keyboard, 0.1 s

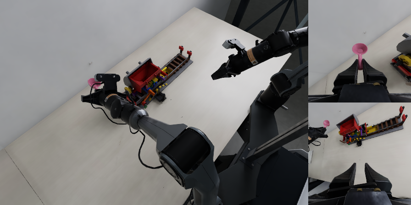R 241 563 467, -62 78 9, 66 45 61, 25. L -217 607 418, -57 51 65, 82 45 37, 12. Camera 797, 0 85 52, 100 0 0

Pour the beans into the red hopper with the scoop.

L> a4 f5 s6 i1 q1 l1 x12
